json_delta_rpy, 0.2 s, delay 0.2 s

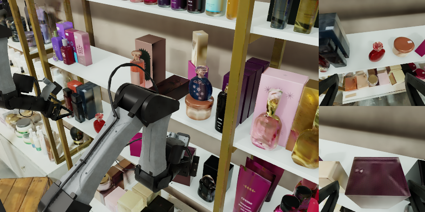R 484 -206 -179, 87 29 -41, 32 -95 -1, 98. L 365 301 -120, 85 -14 -51, -16 -99 0, 98. Camera -127 -621 487, 65 54 -53, 64 -77 -1

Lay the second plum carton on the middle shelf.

{"right": {"rotation": {"roll": 0.1, "pitch": 0.0, "yaw": 0.1}}}
